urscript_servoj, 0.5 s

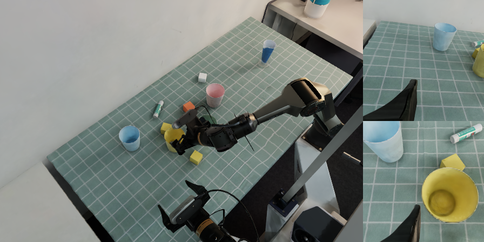R joints 66 123 -98 -46 59 86, 319 101 117, 65 0 -76, 2 -100 1, 96. L joints -1 0 1 -8 21 -1, 175 278 146, 94 -10 -33, -5 -99 15, 100. Camera -30 456 985, 39 -38 -84, -69 -72 0
servoj([1.1593, 2.1512, -1.7187, -0.8097, 1.0259, 1.4956]) # right
rq_move(10) # right
servoj([-0.0259, 0.0018, 0.0142, -0.1402, 0.3693, -0.0244]) # left
rq_move(0) # left

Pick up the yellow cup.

servoj([1.1728, 2.1868, -1.7605, -0.8274, 1.0484, 1.5073]) # right
rq_move(12) # right
